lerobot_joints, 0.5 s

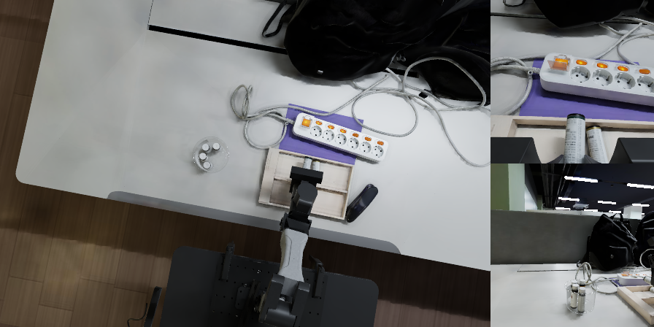R joints -6 99 45 19 -2 -6, 424 -44 74, 81 -6 -58, -2 -100 7, 20. Camera 326 114 1508, 7 2 -100, 18 -98 -1
{"j1.pos": -5.9, "j2.pos": 99.4, "j3.pos": 44.9, "j4.pos": 18.8, "j5.pos": -1.6, "j6.pos": -5.9, "grip.pos": 27}

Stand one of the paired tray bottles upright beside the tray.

{"j1.pos": 14.3, "j2.pos": 97.5, "j3.pos": 65.3, "j4.pos": -24.0, "j5.pos": 12.7, "j6.pos": -26.2, "grip.pos": 11}
